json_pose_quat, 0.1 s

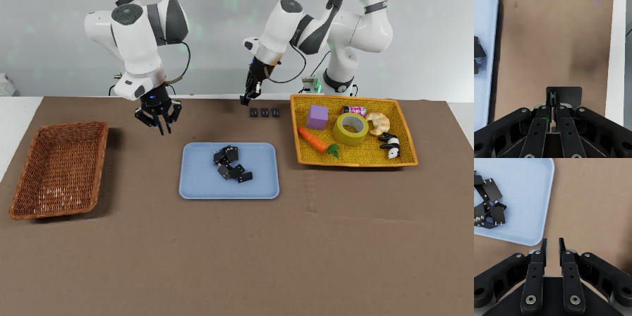R 417 -231 157, 12 11 -99, 19 -98 -8, 19. L 214 22 88, 13 -33 -94, -99 -7 -11, 6. Camera 1033 -45 868, -58 3 -81, 2 100 2
{"right": {"position": [0.417, -0.231, 0.157], "rotation": [0.048, -0.992, -0.093, -0.064], "gripper": 0.019}, "left": {"position": [0.214, 0.022, 0.088], "rotation": [0.077, 0.714, -0.677, 0.162], "gripper": 0.006}}

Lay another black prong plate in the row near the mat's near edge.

{"right": {"position": [0.428, -0.218, 0.152], "rotation": [0.028, -0.973, -0.213, -0.087], "gripper": 0.018}, "left": {"position": [0.214, 0.019, 0.083], "rotation": [0.041, 0.717, -0.684, 0.124], "gripper": 0.000}}
